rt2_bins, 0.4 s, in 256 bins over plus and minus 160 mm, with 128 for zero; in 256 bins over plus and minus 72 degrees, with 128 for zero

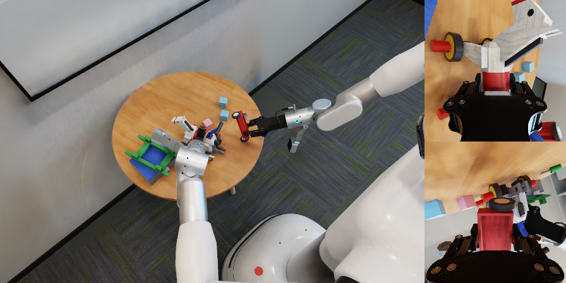R 468 -93 82, 57 74 -35, -67 67 33, 39. L 556 58 80, 54 -49 -68, 31 -63 71, 40. Camera 134 358 932, 38 -33 -86, -64 -77 0

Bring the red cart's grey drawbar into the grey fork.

0 110 137 124 94 127 173 255 128 128 129 128 128 128 255
